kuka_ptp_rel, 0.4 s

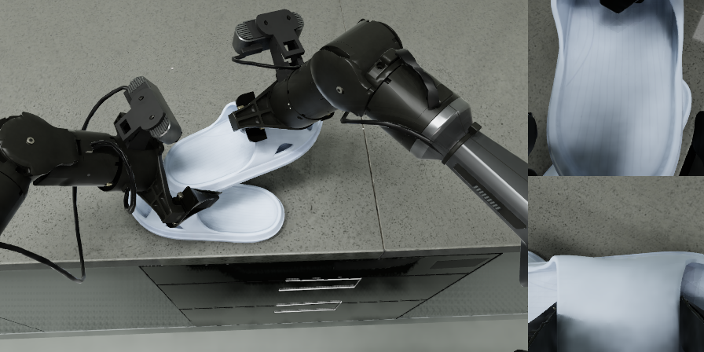R joints 39 98 -95 2 62 18, 335 3 143, 35 35 -87, 43 -88 -18, 69. L joints -13 74 -55 -44 52 65, 275 106 118, 32 -63 -71, -88 -48 2, 100. Camera 2 18 633, 45 -1 -89, -2 -100 0

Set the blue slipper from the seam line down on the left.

R: PTP_REL {A1 0.02, A2 -0.04, A3 0.00, A4 0.02, A5 0.10, A6 -0.14}
R: GRIP(28.3)
L: PTP_REL {A1 -0.18, A2 0.13, A3 -0.31, A4 0.49, A5 -0.01, A6 -0.63}
L: GRIP(59.8)
